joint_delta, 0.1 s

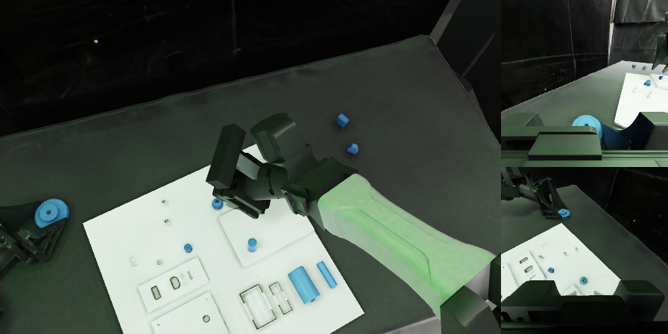R joints 17 108 76 -17 -27 -31, 429 -58 74, 42 61 -67, 84 -54 4, 34. L joints 21 136 74 41 69 20, 525 283 13, 64 -75 -13, -76 -65 -1, 60. Camera 166 9 772, 40 -15 -90, -32 -95 1

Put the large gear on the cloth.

R500500500500500500501 L502502500502503497496
